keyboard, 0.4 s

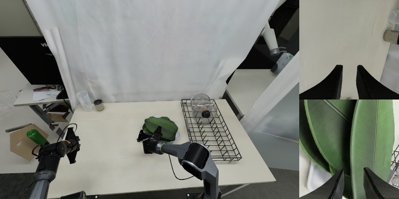R 78 799 446, 29 72 63, 30 -69 65, 26. L -359 676 334, -12 81 57, -16 -58 80, 19. Camera 913, 2 72 70, 100 -3 0

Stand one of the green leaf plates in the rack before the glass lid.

R> d6 f7 w13 x1
